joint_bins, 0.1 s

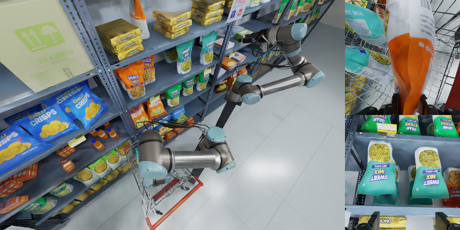R joints 129 -159 123 -103 -138 31, 131 -283 393, 87 -25 -42, 28 96 -1, 79. L joints 133 -25 119 -186 -107 -47, 308 662 -418, 22 -19 -96, -98 -1 -22, 31. Camera 5 788 844, 32 -50 -81, -84 -54 0

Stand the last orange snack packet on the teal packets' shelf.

128 128 128 128 128 128 233 124 115 135 129 125 133 1
